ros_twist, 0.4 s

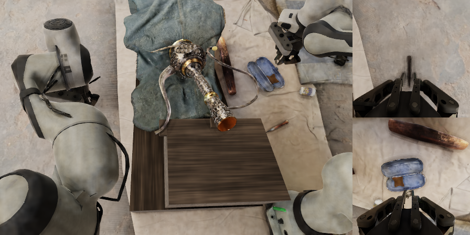R 569 -513 72, 1 -1 -100, 95 32 0, 20. L 378 245 19, -24 6 -97, 23 97 0, 30. Camera -1 -2 885, 37 -10 -92, -4 -100 9

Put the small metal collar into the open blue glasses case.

right_twist: {linear: {x: 0.000, y: 0.001, z: -0.002}, angular: {x: 0.00, y: 0.00, z: 0.01}}
right_gripper: {position: 0.000}
left_twist: {linear: {x: 0.000, y: 0.000, z: 0.000}, angular: {x: 0.00, y: 0.00, z: 0.00}}
left_gripper: {position: 0.030}
